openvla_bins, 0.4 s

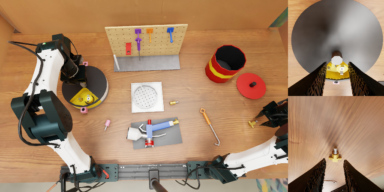R 534 110 752, -18 44 88, 50 81 -30, 35. L -295 -68 770, 2 34 94, 100 -9 1, 42. Camera 801, -1 -34 -94

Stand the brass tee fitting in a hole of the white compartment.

124 134 141 128 128 128 81 129 136 144 127 128 128 96
